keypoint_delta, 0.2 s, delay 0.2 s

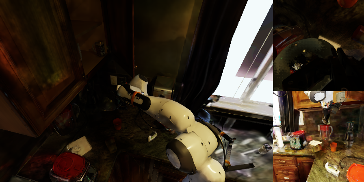R -153 730 725, -56 82 9, 65 51 -56, 8. Camera 1062, 0 62 79, 100 0 0

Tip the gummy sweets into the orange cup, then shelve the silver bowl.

R477449487527506542522499563
